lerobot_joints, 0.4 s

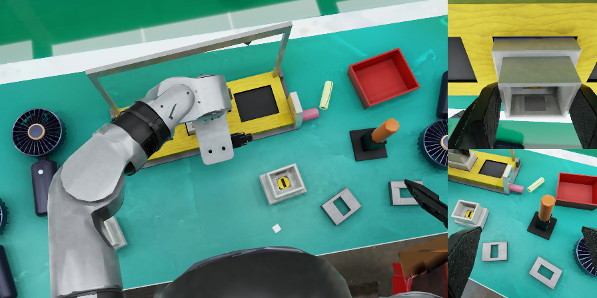R joints 27 -41 -70 -45 33 70 69, 161 -274 192, 72 34 -60, 38 -92 -6, 82. L joints -90 20 -89 39 27 -28 -61, 339 10 54, 25 3 -97, -9 100 1, 49. Camera 98 16 731, 24 -4 -97, -17 -99 0
{"right_j1.pos": 26.6, "right_j2.pos": -40.6, "right_j3.pos": -70.3, "right_j4.pos": -45.2, "right_j5.pos": 33.1, "right_j6.pos": 69.8, "right_j7.pos": 68.7, "right_grip.pos": 100, "left_j1.pos": -89.8, "left_j2.pos": 19.6, "left_j3.pos": -89.0, "left_j4.pos": 38.8, "left_j5.pos": 27.1, "left_j6.pos": -27.8, "left_j7.pos": -61.5, "left_grip.pos": 60}

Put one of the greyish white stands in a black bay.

{"right_j1.pos": 28.5, "right_j2.pos": -42.4, "right_j3.pos": -60.7, "right_j4.pos": -45.9, "right_j5.pos": 26.6, "right_j6.pos": 52.6, "right_j7.pos": 70.0, "right_grip.pos": 91, "left_j1.pos": -91.1, "left_j2.pos": 21.4, "left_j3.pos": -87.9, "left_j4.pos": 35.0, "left_j5.pos": 25.5, "left_j6.pos": -26.9, "left_j7.pos": -64.5, "left_grip.pos": 91}
